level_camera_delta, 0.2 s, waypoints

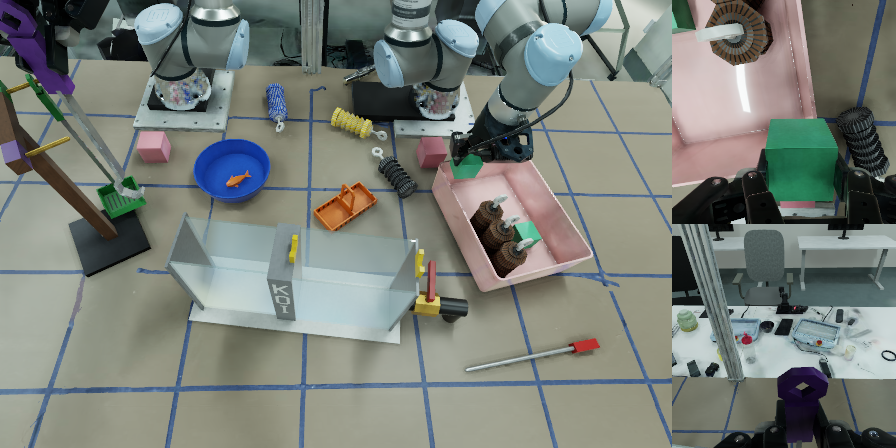R -254 233 299, 5 55 -84, -100 -1 -7, 23. L 337 621 532, -1 99 14, -100 0 -9, 49. Camera 796, 6 87 50, 100 -7 0

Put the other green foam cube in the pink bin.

R500500500500500500478 L580589513500473500460
